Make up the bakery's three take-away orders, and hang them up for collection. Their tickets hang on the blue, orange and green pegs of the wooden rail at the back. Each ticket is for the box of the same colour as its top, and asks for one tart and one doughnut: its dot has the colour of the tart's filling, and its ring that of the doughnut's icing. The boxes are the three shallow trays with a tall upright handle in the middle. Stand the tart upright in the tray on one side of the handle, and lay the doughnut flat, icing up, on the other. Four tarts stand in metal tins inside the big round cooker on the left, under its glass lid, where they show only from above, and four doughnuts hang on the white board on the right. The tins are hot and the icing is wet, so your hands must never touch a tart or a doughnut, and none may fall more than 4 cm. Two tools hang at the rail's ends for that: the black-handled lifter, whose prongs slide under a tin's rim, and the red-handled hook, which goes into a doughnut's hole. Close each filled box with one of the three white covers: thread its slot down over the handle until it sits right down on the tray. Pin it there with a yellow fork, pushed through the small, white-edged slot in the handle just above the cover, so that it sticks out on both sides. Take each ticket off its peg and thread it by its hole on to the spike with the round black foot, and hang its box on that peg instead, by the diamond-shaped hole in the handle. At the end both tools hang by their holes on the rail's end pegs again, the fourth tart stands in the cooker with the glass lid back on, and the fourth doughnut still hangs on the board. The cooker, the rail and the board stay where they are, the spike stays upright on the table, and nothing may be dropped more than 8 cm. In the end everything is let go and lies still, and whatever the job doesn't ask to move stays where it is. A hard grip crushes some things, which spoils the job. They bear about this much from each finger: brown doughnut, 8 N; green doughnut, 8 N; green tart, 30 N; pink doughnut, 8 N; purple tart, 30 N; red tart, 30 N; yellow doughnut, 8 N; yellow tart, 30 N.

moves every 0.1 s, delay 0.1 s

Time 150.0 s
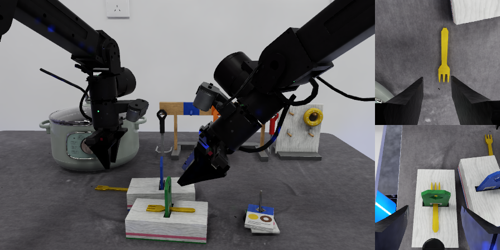C515 R494551361432573507511501599059 L454564401501600505486505401030

L498507492495501501500
L498505491496501501500
L498503491496501500500
L499503491496500500500
L499502492496500500500
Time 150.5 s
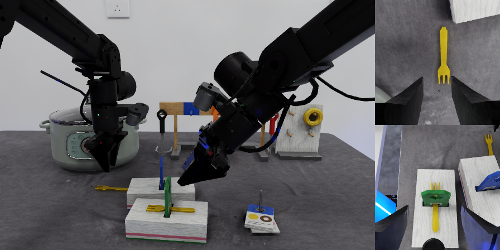C515 R494551361432573507511501599059 L453565401500600505485505401030

L499502493496500500500
L500502495
L500502497
hold
hold
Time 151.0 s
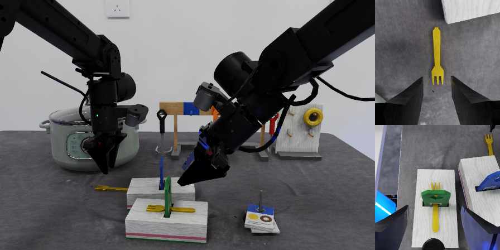C515 R494551361432573507511501599059 L453566399500600501485501401030

hold
R494506502 L500509501
R487511504501500501500 L501517502501500500500
R483517504 L501524503
R481518503 L501525503
R486514501 L501520502
R490509501 L501514501
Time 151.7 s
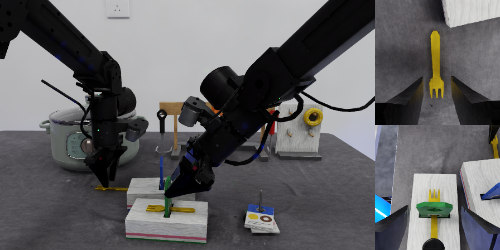C515 R488557362432573507511500599059 L453575399500600501485501401030

R495504501500500500460 L501506502501500500470
R498502500500500499460 L501502502500500500470
R499500500500500499460 L501500501500500500483
R500500501500500500461 L501499501501500500488
R500500501499500500461 L501499501500500500488
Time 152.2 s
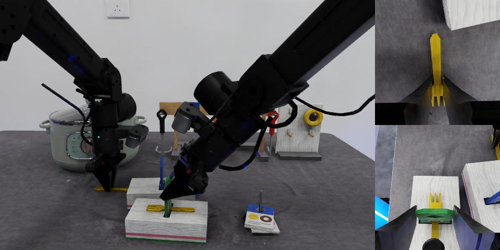C515 R487559362432573507511500599040 L453577399500600501485501401012

R501500500499500499460 L501499501500500500488
R502491500499501499490 L500490499
R503482500499502499490 L499482498499499500490
R504470501500506499490 L500474498500498500490
R505463503501510500490 L501472499500497501490
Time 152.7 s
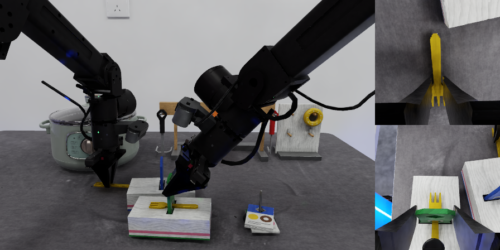C515 R488555362434575508513501599040 L453574399500600500485500401012

R512459501501515501490 L504470498500496501490
R519459499500519501490 L506469497500495501490
R525465501500521501490 L510474495500494501490
R528473503500523501490 L513480493500492502490
R530481507500523501490 L517492488501491502490
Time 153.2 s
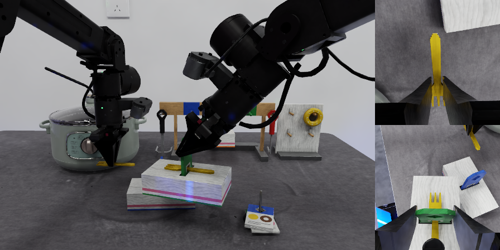C515 R496538362439575526538499592040 L456561398500600501491501400012

R532486509500524501490 L520501484502490501490
R532490513500524501490 L519510481502491501490
R532492516501524501490 L517514480502492501490
R531496519501523501490 L512514482501494501490
R531498521502523502490 L509512484500497500490
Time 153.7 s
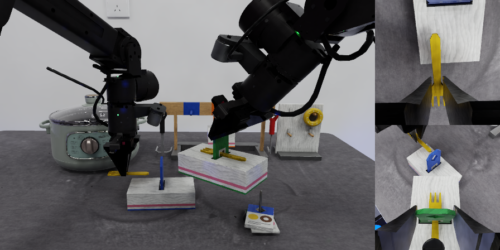C515 R512534366452575546569499573040 L465564388498600501502501400012

R529499525502523502490 L504506493
R527498528503523503490 L502501499
R525500532503522503490 L501498502
R524502533503520502490
R521501535503519502490
